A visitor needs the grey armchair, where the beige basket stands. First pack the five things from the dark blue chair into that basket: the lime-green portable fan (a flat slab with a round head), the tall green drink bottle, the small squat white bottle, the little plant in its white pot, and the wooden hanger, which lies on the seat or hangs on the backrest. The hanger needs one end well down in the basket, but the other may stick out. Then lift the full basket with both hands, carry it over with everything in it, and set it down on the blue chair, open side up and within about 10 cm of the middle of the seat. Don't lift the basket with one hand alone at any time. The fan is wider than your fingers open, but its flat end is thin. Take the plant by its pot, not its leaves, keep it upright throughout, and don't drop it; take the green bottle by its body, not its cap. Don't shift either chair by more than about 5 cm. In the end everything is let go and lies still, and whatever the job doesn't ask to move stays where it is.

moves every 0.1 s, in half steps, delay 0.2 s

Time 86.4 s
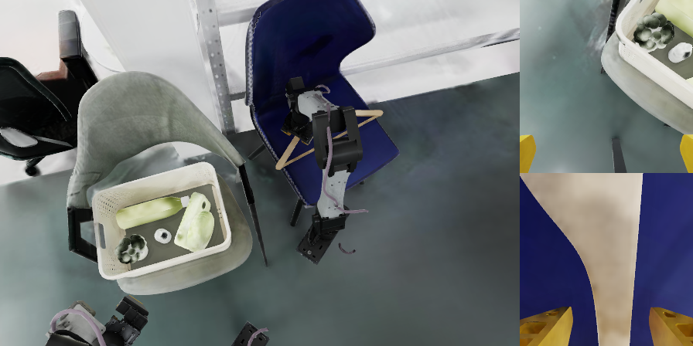C572 R535768372500600500584500445049 L424690227466590528564500577094

hold
hold
R500502497500498500460
R498502499500498500460
R500500497500498500473
R501500498498498499476
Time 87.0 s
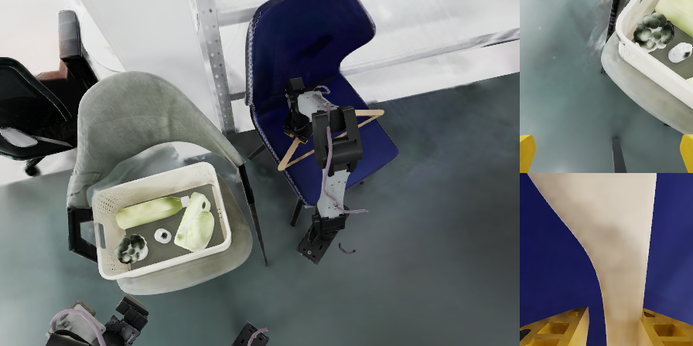C572 R535769372500600499584499446026 L424690227466590528564500577094

R501500498498498499476
R501500498500498500476
R500468510506500499490
R499438517510502500490
R499422520511502499490
R497410526516502500490
R496412530517500501490
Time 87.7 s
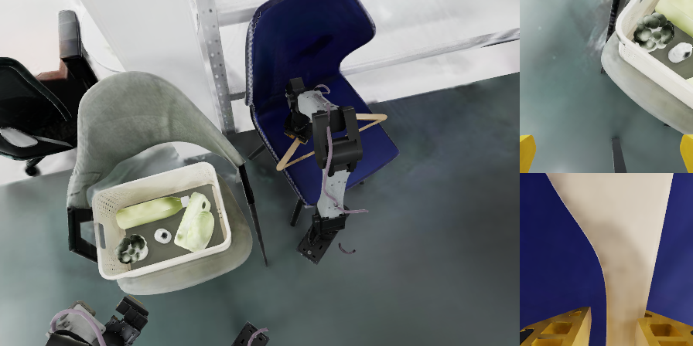C572 R535768370501600496584497446024 L424690227466590528564500577094

R497418529517500501490
R498450522512500502490
R497478516509500502490
R496482515509500502490
R497482513507500501490
